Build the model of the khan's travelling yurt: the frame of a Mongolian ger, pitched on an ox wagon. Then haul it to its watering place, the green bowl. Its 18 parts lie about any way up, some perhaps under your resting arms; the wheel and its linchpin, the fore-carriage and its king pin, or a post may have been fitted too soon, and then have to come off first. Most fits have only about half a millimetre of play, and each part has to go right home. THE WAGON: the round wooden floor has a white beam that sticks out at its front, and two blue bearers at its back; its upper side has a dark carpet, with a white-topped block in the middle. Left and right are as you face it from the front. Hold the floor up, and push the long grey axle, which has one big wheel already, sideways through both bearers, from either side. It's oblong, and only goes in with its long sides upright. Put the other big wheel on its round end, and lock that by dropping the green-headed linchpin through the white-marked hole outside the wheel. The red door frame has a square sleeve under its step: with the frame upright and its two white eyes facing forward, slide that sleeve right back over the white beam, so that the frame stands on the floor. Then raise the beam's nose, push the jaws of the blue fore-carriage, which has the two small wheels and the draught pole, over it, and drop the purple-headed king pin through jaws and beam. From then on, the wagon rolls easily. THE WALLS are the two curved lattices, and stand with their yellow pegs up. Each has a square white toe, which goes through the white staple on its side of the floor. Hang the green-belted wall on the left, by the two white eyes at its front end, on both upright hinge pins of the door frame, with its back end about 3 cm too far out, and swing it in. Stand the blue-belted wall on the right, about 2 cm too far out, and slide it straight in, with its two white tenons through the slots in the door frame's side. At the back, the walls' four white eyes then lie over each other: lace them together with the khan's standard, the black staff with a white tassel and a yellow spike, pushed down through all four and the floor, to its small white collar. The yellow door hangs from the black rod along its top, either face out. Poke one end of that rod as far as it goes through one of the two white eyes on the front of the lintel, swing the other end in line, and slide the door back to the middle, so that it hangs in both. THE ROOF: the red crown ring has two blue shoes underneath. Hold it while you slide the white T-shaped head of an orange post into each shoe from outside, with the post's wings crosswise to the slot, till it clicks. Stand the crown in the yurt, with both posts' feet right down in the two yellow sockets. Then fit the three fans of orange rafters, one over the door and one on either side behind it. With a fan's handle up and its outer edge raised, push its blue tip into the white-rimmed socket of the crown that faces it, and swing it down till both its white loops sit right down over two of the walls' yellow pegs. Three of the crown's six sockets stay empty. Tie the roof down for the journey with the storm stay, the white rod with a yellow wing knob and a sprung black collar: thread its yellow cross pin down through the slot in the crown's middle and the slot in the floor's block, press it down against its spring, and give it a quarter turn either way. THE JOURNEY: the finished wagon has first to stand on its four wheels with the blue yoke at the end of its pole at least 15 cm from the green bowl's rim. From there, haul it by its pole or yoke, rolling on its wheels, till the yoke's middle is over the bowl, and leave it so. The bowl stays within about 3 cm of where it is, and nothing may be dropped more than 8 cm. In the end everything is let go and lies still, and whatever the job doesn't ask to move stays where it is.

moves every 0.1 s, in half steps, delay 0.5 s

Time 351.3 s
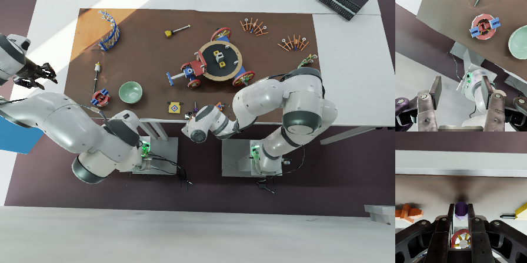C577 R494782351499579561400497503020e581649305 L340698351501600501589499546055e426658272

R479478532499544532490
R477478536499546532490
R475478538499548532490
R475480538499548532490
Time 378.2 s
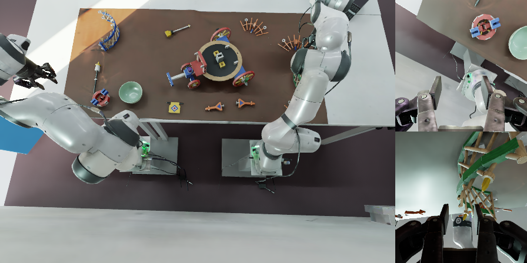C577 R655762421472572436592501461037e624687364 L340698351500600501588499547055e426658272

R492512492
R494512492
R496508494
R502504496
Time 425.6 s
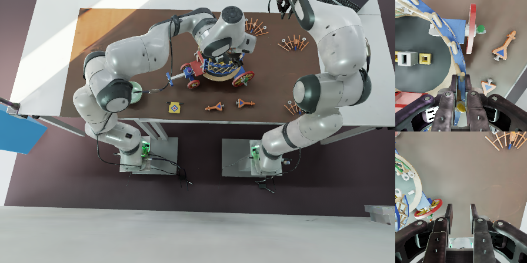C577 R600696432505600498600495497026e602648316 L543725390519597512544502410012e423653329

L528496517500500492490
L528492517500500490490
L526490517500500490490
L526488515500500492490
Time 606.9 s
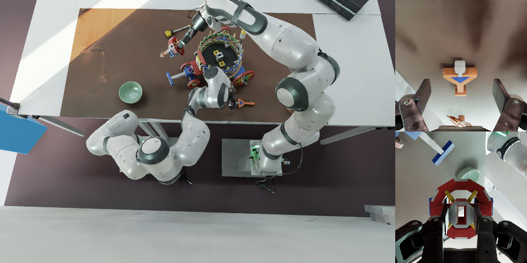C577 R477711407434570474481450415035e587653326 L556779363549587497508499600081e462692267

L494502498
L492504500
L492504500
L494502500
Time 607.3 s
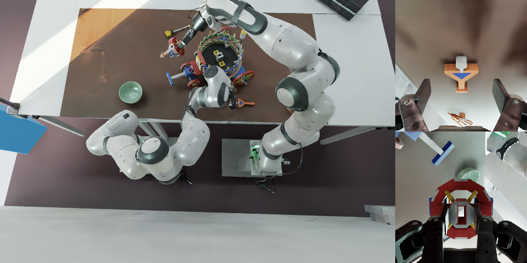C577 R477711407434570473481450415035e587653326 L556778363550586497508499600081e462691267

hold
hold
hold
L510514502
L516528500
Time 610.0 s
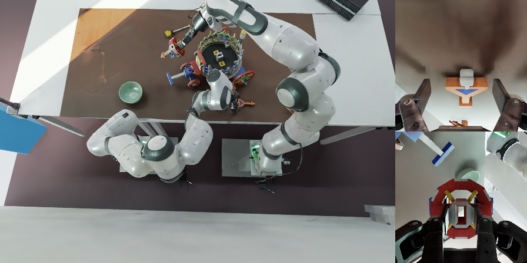C577 R477711407434571474480450415035e587652326 L561787362550586495508501600081e465696269

L496492496
L496494496
L496494494
L496494494
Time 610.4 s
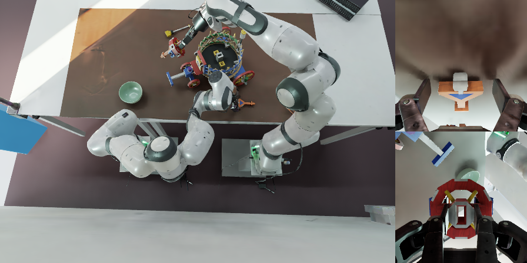C577 R477711407434571474480450415035e587652326 L561788363550587497508499600081e466698269

L496496494
L496496492
L496498492498502500460
L494498494498502500460
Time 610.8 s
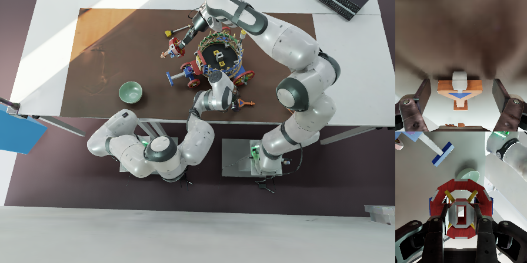C577 R477711407434571474480450415035e587652326 L562788363550587497507499600081e466698269

L494500496498500500460
L492500498500500500460
L492502498500500500460
L494502498500502500460
L496502500500502500460
hold
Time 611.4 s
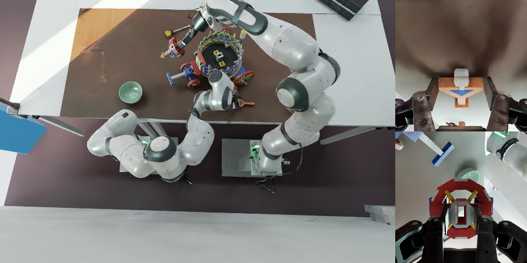C577 R477711407434571474480450415035e587652326 L562787363550586496507500600054e466697269

hold
hold
hold
L492466502502508504490
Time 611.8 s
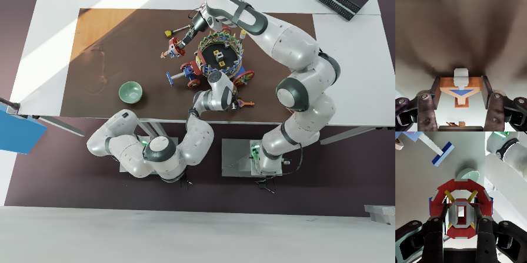C577 R477711407434571474480450415035e587652326 L561787362550586496507500600054e466697269

L484430504504512506490
L468410503506522512490
L454404501506530516490
L440420501508538520490
L432436503510542522490
L428446505510544524490
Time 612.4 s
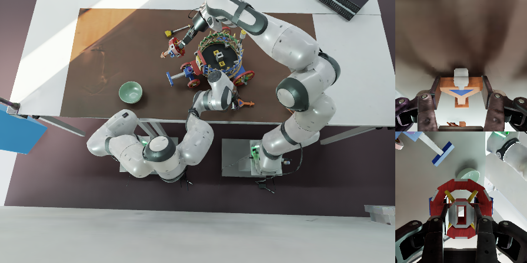C577 R477711407434571474480450415035e587652326 L560785363549587497509499600054e465695269

L428450505512546524490
L428450505511546526490
L430448507513548526490
L432446507513548526490
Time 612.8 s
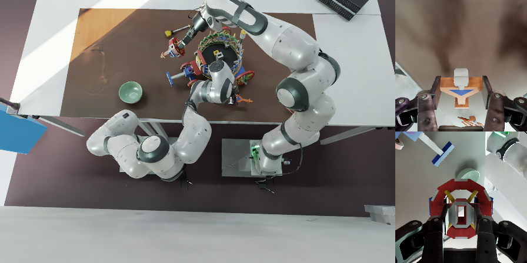C577 R477711407434571474480450415035e587652326 L553772364540591493526496596054e462690269

L434444509513548526490
L438442509513548526490
L440440511515548526490
L440438511515548526490
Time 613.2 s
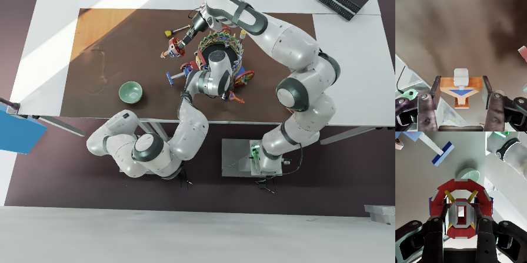C577 R477711407434571474480450415035e587652326 L539764366525597491551495586054e460685270

L440436511515548526490
L440436513515548526490
L440436513515548526490
L440436513515548528490
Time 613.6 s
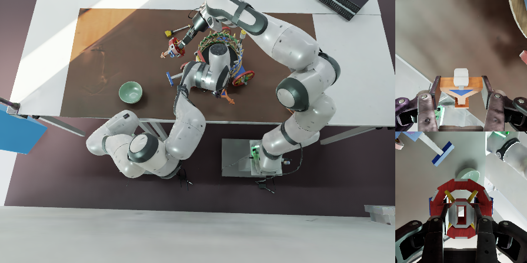C577 R477711407434571474480450415035e587652326 L529758367512599493568497573054e458683270

L438436513515548528490
L438434513515548528490
L438434513517548526490
L434436513517548526490
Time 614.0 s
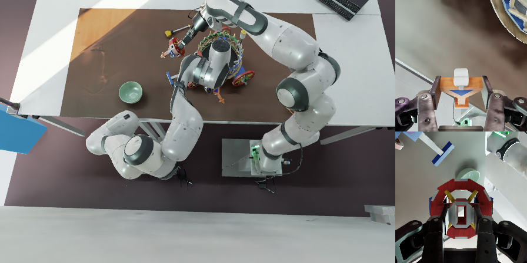C577 R477711407434571474480450415035e587652326 L518751369499600498584502554054e455681268

L430438513517546526490
L428440513517546526490
L428440517519546526490
L430440521521548526490
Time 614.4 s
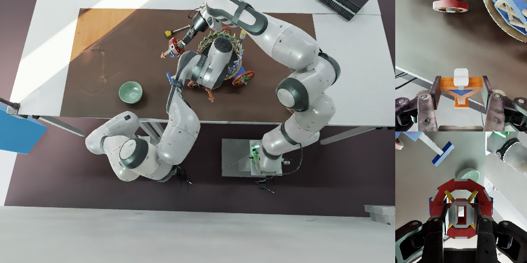C577 R477711407434571474480450415035e587652326 L507741371485599508595512529054e452680265

L432438523523548526490
L430436523525548527490
L429434525527548527490e465540433
L427432525529548527490e463546429
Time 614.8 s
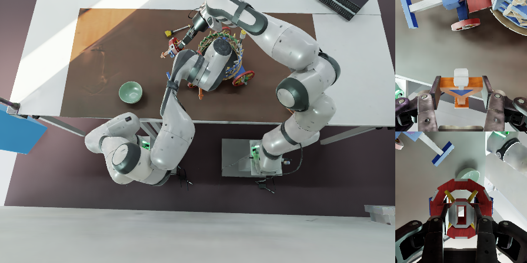C577 R477711407434571474480450415035e587652326 L498735372477596515597521509054e447678261

L425430525531548529490
L426428523531548529490
L426426521531548529490
L426422519531548527490
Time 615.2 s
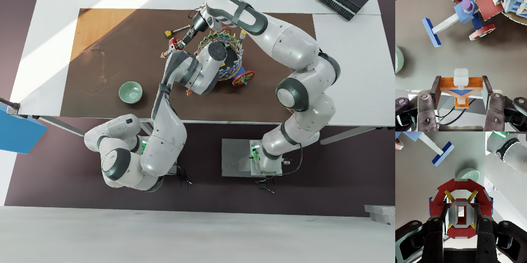C577 R477711407434571474480450415035e587652326 L487727374472592528593533484054e440678255

L426422519531548527490
L426422517529548527490
L428422517529548527490
L444434517528538521490
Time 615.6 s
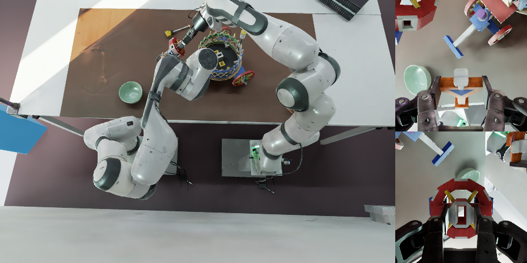C577 R477711407434571474480450415035e587652326 L476720377470586542582546464054e432680248

L462446517526526515490
L476456518522518510490
L482458520520512510490
L484458520520512510490
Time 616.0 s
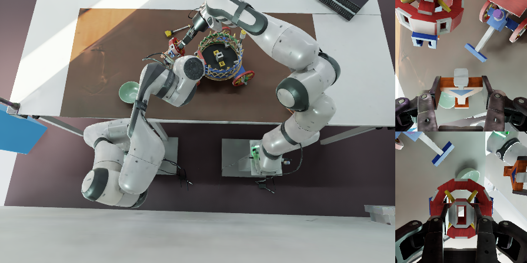C577 R477711407434571474480450415035e587652326 L467714379472580553567556451054e425682242

L486456520520512508490
L490458514518508506490
L494458508518506504490
L496460502518504502490
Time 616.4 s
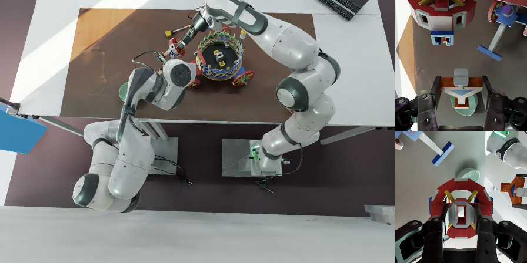C577 R477711407434571474480450415035e587652326 L462712381476576560558561446054e419684239

L500458502518502502490
L498460500516502502490
L498458500516500502490
L498464498514500502490
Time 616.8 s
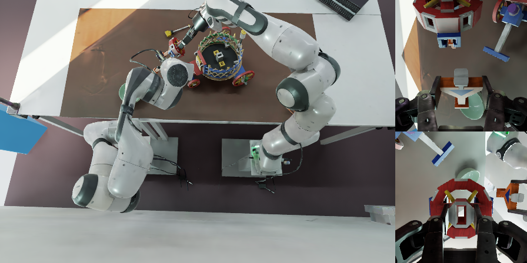C577 R477711407434571474480450415035e587652326 L460711384476575562554563444054e419684239

L498474498510500502490
L500486498
hold
L500504504
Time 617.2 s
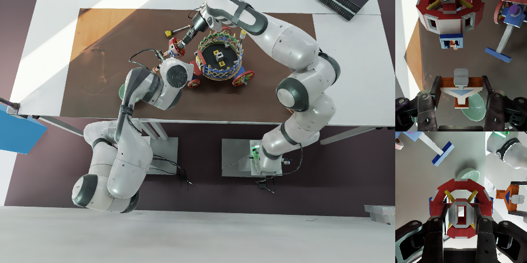C577 R477711407434571474480450415035e587652326 L460709384476573564553565446054e418685238

L500508504
L502508504
L504506504
L504504504
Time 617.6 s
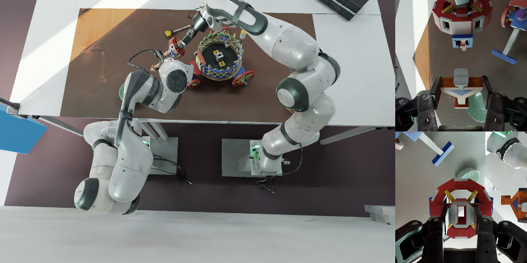C577 R477711407434571474480450415035e587652326 L460705383476569568553568449054e418688236

L506504504
L506504504
L506504504
L504502504
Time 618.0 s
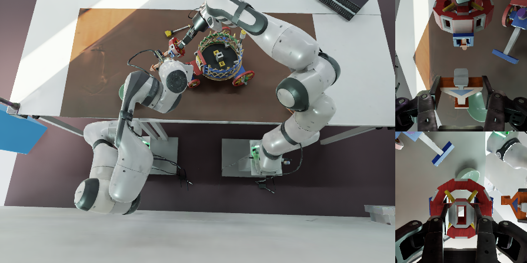C577 R477711407434571474480450415035e587652326 L460706383475569568553568449054e418688236

L504502502
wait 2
L502496500
L502496500
L502496500
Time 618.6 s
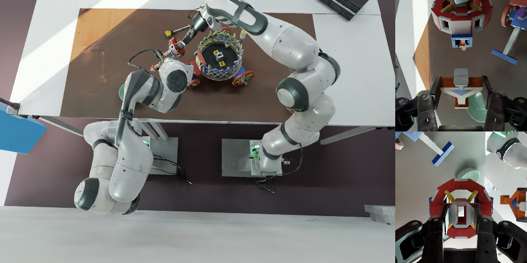C577 R477711407434571474480450415035e587652326 L460707384476570567552568448054e418688237

L502496500
L502496500
L502496500
hold
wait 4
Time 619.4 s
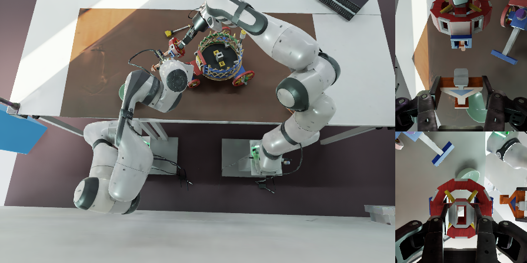C577 R477711407434571474480450415035e587652326 L460706384476570567552568448054e419687237

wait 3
L502510512498500498490
L504518522496500498490
L503522526
L507522532496500496490
L509520530
L511518526
L514516520
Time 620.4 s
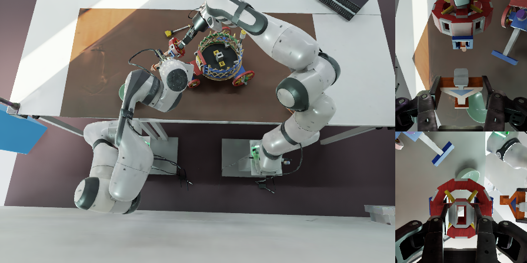C577 R477711407434571474480450415035e587652326 L460707385476570567553568448054e419686238

L514514518
L514512518
L512512518
L512510514
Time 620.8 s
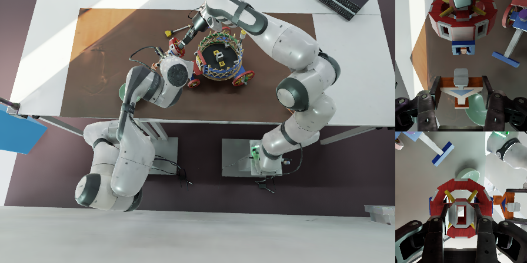C577 R477711407434571474480450415035e587652326 L460709389475572565553566447054e421684240

L510508510
L510506506
L510504502500500494490
L510502502500500494490
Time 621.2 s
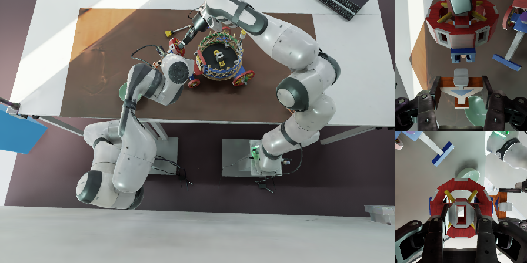C577 R477711407434571474480450415035e587652326 L461711391475572565552567447054e423682242

L510502502
L508504502
L506504500
L504504500
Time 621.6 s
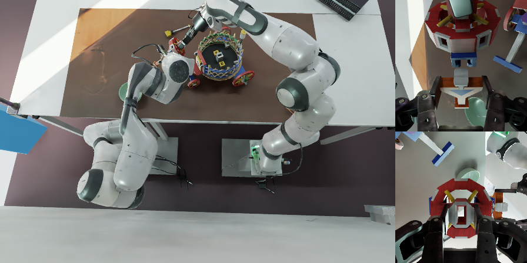C577 R477711407434571474480450415035e587652326 L461712392475572565552566447054e424681243

hold
hold
hold
hold
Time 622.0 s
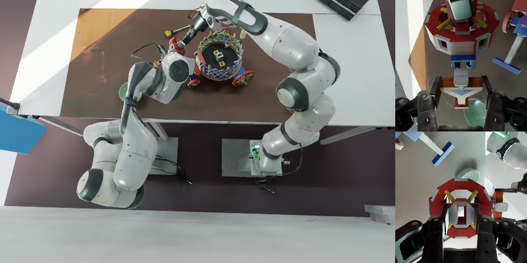C577 R477711407434571474480450415035e587652326 L462712393477572565554565447054e424681243

L498502502
L500504504
L500506506
L502508508
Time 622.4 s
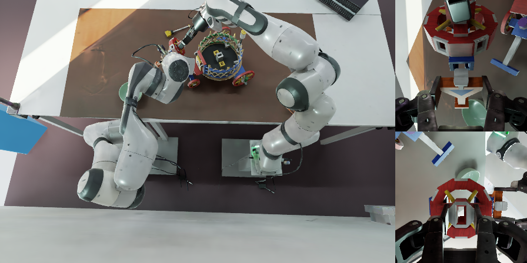C577 R477711407434571474480450415035e587652326 L462712393477572565554565447054e424681243

L502508512
L502510512
L502510514
L502510514
L504508510
L502504508
hold
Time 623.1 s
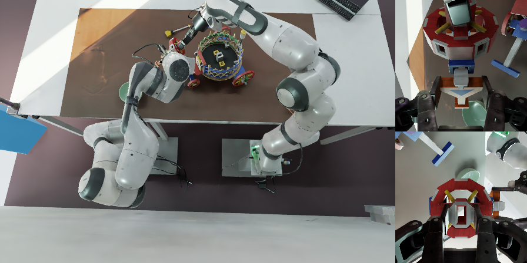C577 R477711407434571474480450415035e587652326 L462713394477572565554565447054e425680244

hold
hold
hold
L502500502
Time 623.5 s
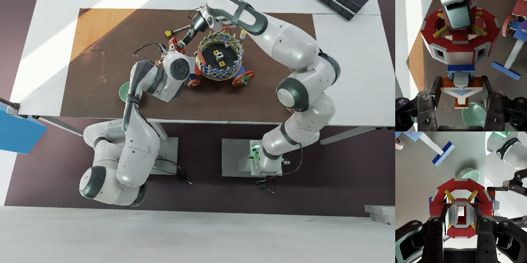C577 R477711407434571474480450415035e587652326 L463714396477572565554565447054e426679245

L502504506
L502506510
L504506512
L504508514
L504508514
L504508516498500498490
L504508516
L502506512
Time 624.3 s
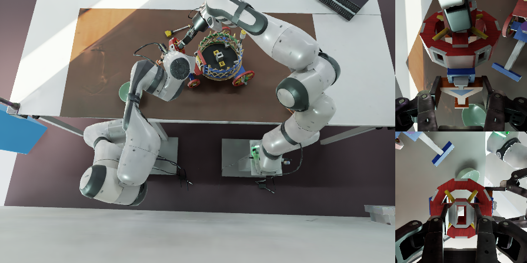C577 R477711407434571474480450415035e587652326 L463715397477572565554565447054e427679246

L502504508
L500502506
hold
hold
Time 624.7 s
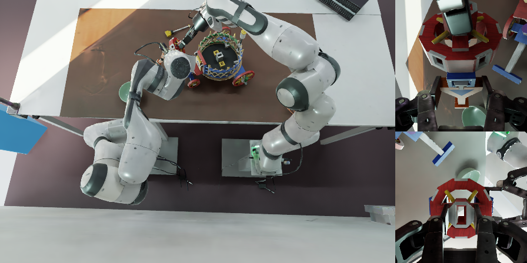C577 R477711407434571474480450416035e587652326 L463716399478572565555565447054e427678247

hold
L500500502500500502514
hold
L500500502500500502512
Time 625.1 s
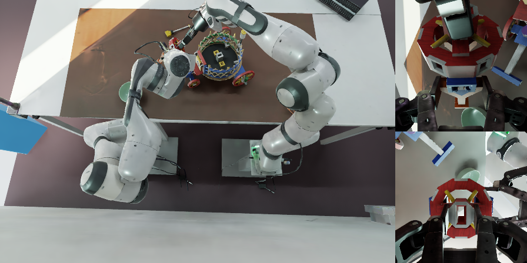C577 R477711407434571474480450415035e587652326 L463716399478573565555564447054e428677248

L500500500500500500506
hold
R504500504 L502500496
R504500504 L506484480
R504500504 L511468468
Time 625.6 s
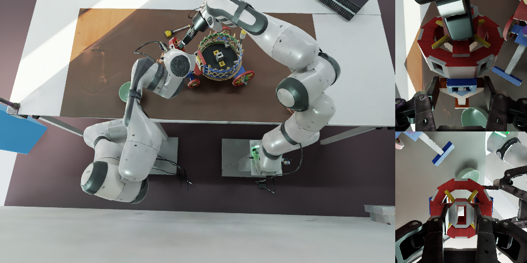C577 R477711407434571474481450415035e587652326 L463716400477573565555565447068e428677248

R504500504 L515450450
R504500504 L515436432
R504500504 L505448440
R502500504 L495464454
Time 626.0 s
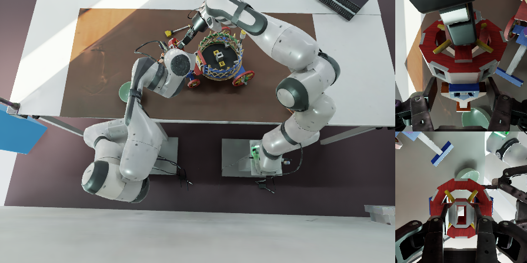C577 R477711407434571473481450415035e587652326 L464715400478572565555565447066e428677248

L483482470502498504500
L478492480502496506500
L476494482502496506500
L478492484502496504500
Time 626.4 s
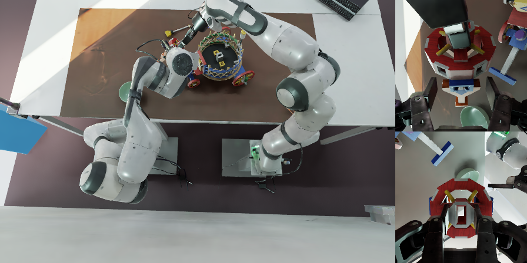C577 R477711407434571474481450415035e587652326 L468710395480574564555563445066e427677247

L484492488
L488496492
L492502496
L494506500
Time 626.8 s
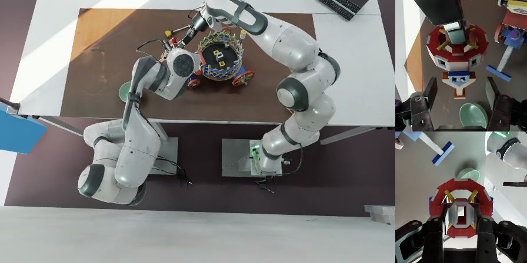C577 R477711407434571474480450415035e587652326 L468708393479574564555563445066e426679245

L498506502
L500504504
L502502504
L504500504
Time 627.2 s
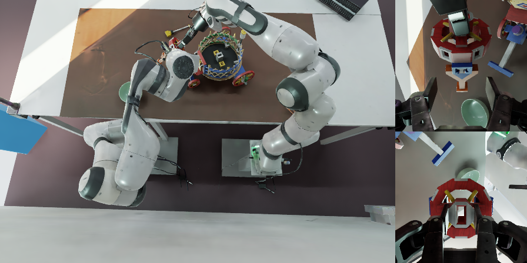C577 R477711407434571474480450415035e587652326 L466706391477573565555565447066e425680244

L504500504
L504500504
L504500504
L504500504
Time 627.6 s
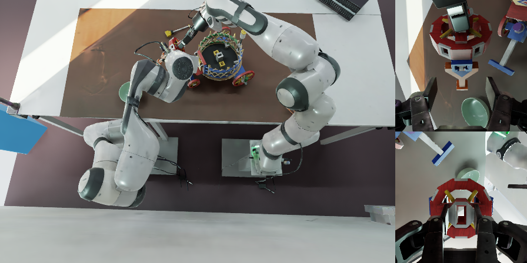C577 R477711407434571474480450415035e587653326 L466707391477573565555565447066e425680244

L504500504
L504500502
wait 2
R516480504504492494490 L474500491496492496500
R530460509508486488490 L444498483494484492500
R542444513512482482490 L418496474490478488500
R548436519514482480490 L405494464490474488500
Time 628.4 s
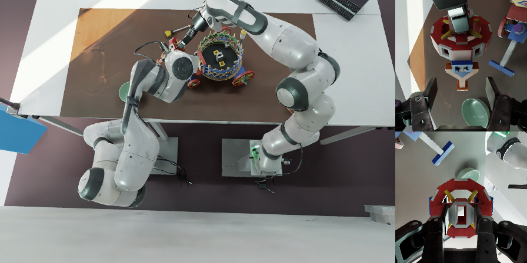C577 R477711407434571474481450415035e587653326 L466707391477573565555565447066e425680244

R548438521514484478490 L399492456490472486500
R546442523512484478490 L401492450492470488500
R544448523512484478490 L399492448492470488500
R542454523512484478490 L401492450492470488500
R540458525512484478490 L401492450492470488500
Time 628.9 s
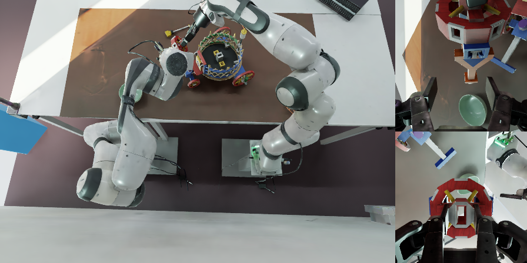C577 R482705408442577472485457411035e587653327 L457707391477576560563559449066e423680243

R540462523512482478490 L401492452492470488500
R538464523514482478490 L401492454492470488500
R536466521514480480490 L401490456492470488500
R536472521516478480490 L399490456492470488500
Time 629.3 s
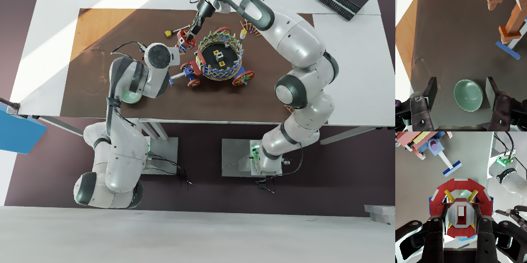C577 R491696410454585474490466407035e587654330 L443706386475581552574551456066e421682241

R536478521516476480490 L399488456492470488500
R536482523516476480490 L401490454492470488500
R536486523516476480490 L401490454492470488500
R538490523516476480490 L403490452492470488500
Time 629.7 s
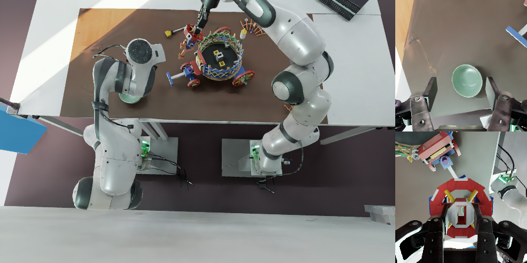C577 R499690413468592476496473404035e585657334 L428705381475586544584542466066e420684239

R538492521518476480490 L405490452492470488500
R540496519518476480490 L407490452490470488500
R540500517518476478490 L407488452490470488500
R542502515516476478490 L409488452490470486500
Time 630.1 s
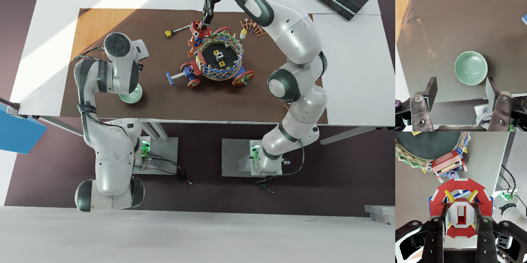C577 R505688415479596480503480402035e583659337 L415704377475590537590535476066e422685239

R544508515516476478490 L411486454490470486500
R546512513516476478490 L413484454490470486500
R548516511518476478490 L415482458488472486500
R550524507518476476490 L415480460486472484500
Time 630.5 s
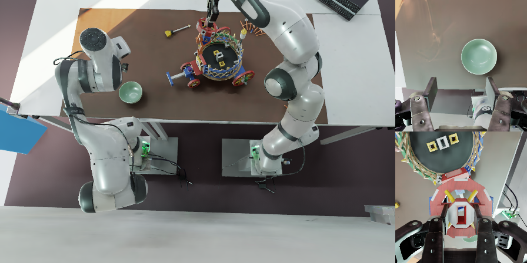C577 R512688418491599486512487402035e581661339 L400703372477593530595528488066e425685241

R552530505518476476490 L415478462486472484500
R556532501520476476490 L415474464484472482500
R554540499518478478490 L413474466484472482500
R554548497518480480490 L413472466484472482500
